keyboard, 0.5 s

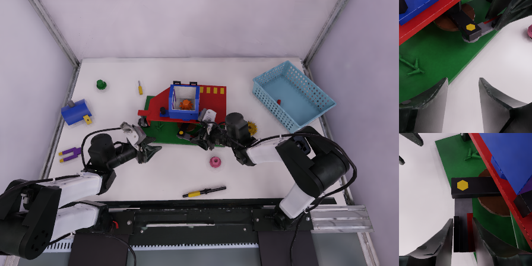R -13 760 381, -90 29 33, 36 4 93, 23. L -154 743 348, 78 21 59, 60 0 -80, 36. Camera 837, 1 88 47, 100 -1 0

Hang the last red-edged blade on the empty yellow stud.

R> d11 f4 s13 i2 e6 l1 x23
